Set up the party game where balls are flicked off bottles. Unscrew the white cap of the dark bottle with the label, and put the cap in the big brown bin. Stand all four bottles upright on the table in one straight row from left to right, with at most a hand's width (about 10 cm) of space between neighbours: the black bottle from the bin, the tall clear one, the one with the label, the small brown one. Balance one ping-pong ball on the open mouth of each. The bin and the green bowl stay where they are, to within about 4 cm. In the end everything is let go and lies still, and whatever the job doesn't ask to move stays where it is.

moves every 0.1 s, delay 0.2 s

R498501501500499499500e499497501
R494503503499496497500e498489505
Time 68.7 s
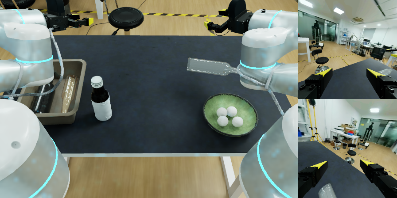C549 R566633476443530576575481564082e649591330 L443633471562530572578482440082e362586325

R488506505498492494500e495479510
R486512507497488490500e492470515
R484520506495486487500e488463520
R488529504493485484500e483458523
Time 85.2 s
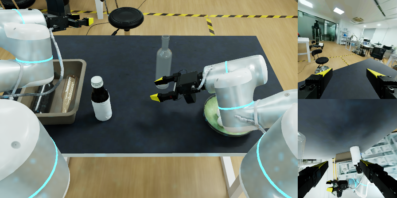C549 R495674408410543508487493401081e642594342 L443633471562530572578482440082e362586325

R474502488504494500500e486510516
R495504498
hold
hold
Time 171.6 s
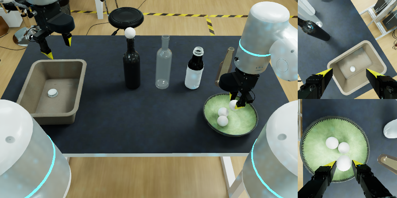C549 R586679400500600500483500598039e655575301 L426636421500600500450500413081e360590321

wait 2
R500489511500500499500e498491508
R499462538502501497500e490470530
R486427573505500495500e476445558
R456400595506498495500e456429580
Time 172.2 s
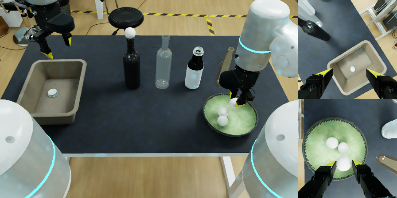C549 R586674404502600500484501599039e652568307 L426636421500600500450500413081e360590321

R460433564505497497500e467456556
R433435558504495499500e455459560
R401430553499495502500e433451572
R419446543501495502500e448467554
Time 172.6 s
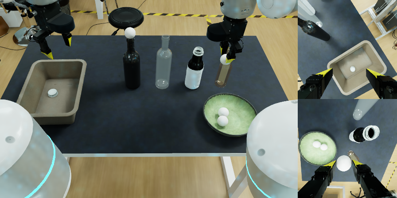C549 R571644430506600503483498598039e638548330 L426636421500600500450500413081e360590321

R414465526499494502500e448480548
R411472516496496503500e443482546
R418476513498495503500e451488539
R462493504498497501500e478498518
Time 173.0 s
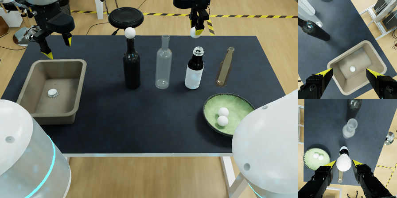C549 R535624444501600502477499597039e619537348 L426636421500600500450500413081e360590321

R492499503
R500499503
hold
hold
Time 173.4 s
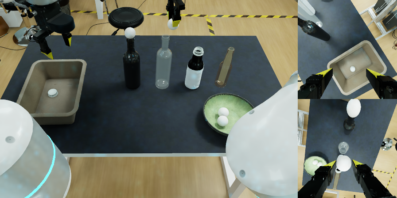C549 R525622445501600500474500597039e610534356 L426636421500600500450500413081e360590321

hold
R496502498
R492504496
R489506495
R488506495
R490506495
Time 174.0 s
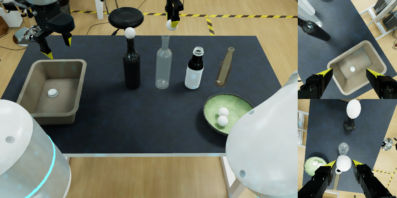C549 R523623444500600500474500597039e609535356 L426636421500600500450500413081e360590321

R491507496
R494508498
R497508499
R500509499
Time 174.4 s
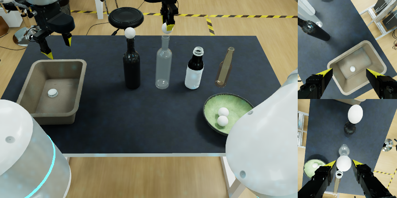C549 R519625443500600500474500597039e608535357 L426636421500600500450500413081e360590321

R501509500
R501506500
R501503500
R500501500501500500514
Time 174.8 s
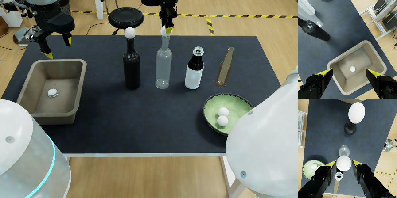C549 R519628442501600500474501597039e608536358 L426636421500600500450500413081e360590321

R500501500501500500514
R501501499500500500509
hold
hold
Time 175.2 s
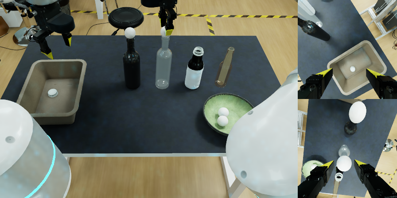C549 R519628442501600500474500596052e608536358 L426636421500600500450500413081e360590321

hold
R500494501
R500488500
R499487500
R499486501
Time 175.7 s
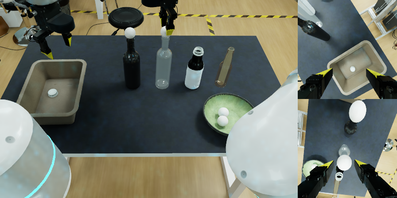C549 R520627442501600500474500597052e608536358 L426636421500600500450500413081e360590321

R499485500
R499487501
R499487501
R499486500
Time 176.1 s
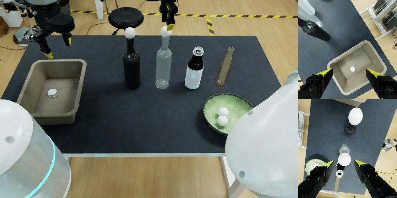C549 R520622442500600500474500597052e608534357 L426636421500600500450500413081e360590321

R499487500
R499492501
R499497500
hold
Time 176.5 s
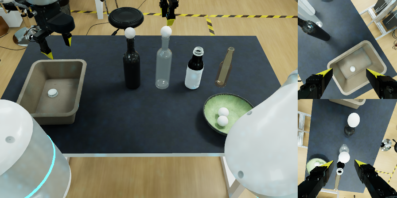C549 R520618443500600500474500597052e608533356 L426636421500600500450500413081e360590321

hold
R502500499500501500500e502501499
R510502499500504500500e507502496
R521506499501509499500e514504491
R534511498502514499500e521506487
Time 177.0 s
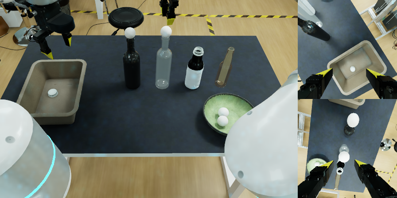C549 R521618442500600501477499597052e610534355 L426636421500600500450500413081e360590321

R542515495503517499500e527509482
R550520493503521499500e532512478
R554525488502523499500e534515476
R557531484501525499500e537519473
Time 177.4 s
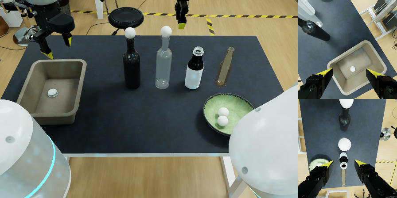C549 R536623441502600505503495600052e619538349 L426636421500600500450500413081e360590321

R557537479501527500500e538524470
R555543474501528500500e538528468
R551547467500527501500e537531466
R544550462500526502500e535534465
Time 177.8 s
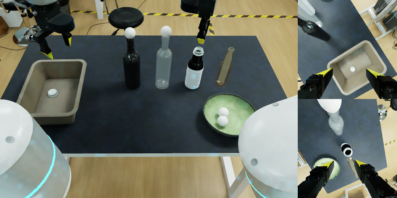C549 R558637435505600506543492590052e633547338 L426636421500600500450500413081e360590321

R537552459499526502500e531536465
R529553456498525502500e527537466
R521551456498523503500e523536468
R513548456497521503500e519535469
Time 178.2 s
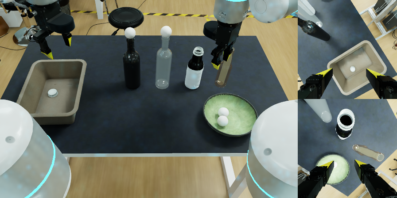C549 R573657420505600505575493566052e646560325 L426636421500600500450500413081e360590321

R508544458497518503500e515533472
R502537462498515503500e512529475
R499530468498512502500e509523479
R497522476498508502500e505517486
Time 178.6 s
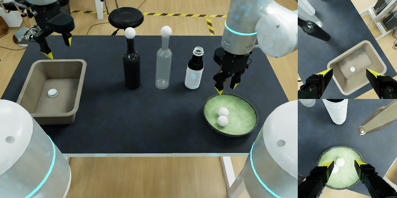C549 R576674405502600502591498542052e652573314 L426636421500600500450500413081e360590321

R497513485499505501500e503510491
R500505493e501505496
R499501498
hold
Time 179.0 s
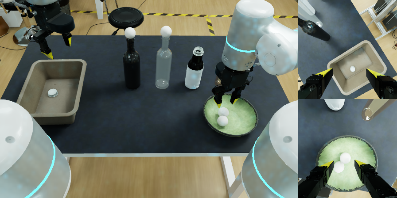C549 R576680398500600500594499534052e654578309 L426636421500600500450500413081e360590321

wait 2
R502504500
R505509501
R505512501
R504513500
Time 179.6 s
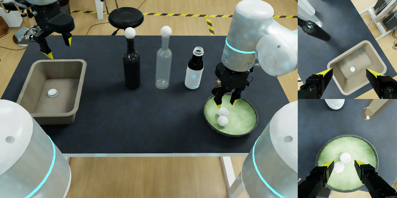C549 R576681398501600500594499535052e654580309 L426636421500600500450500413081e360590321

R502513500
R501513500
R500513500
R499513499
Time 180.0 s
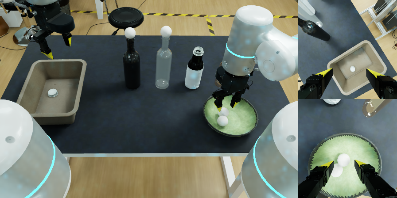C549 R577686399501600500594499534052e654582309 L426636421500600500450500413081e360590321

R499511499
R500508500
R500504501499500501480
R500502500499500501480
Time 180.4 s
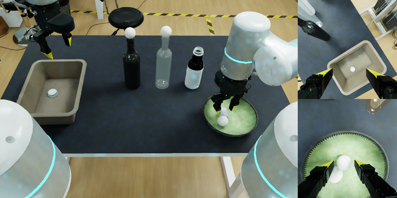C549 R577690398501600500594499534052e654584310 L426636421500600500450500413081e360590321

R500501500500500500490
R500501499500500500494
R500501499500500500494
R500500499500500500494
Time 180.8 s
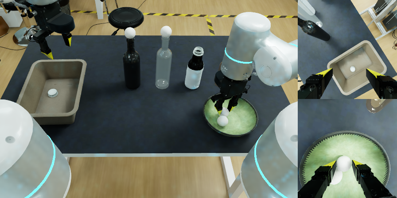C549 R577690399500600500594500534039e654584310 L426636421500600500450500413081e360590321

R500495500500500500504
R500489500
R500485501
R500484502
R500484501
R500484501
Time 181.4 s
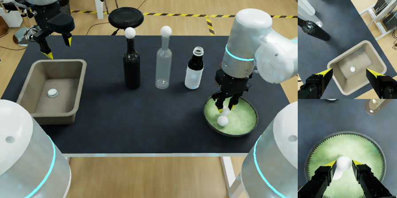C549 R577686398500600499594500534039e654582309 L426636421500600500450500413081e360590321

R500484501
R501484502
R501489502
R500495502
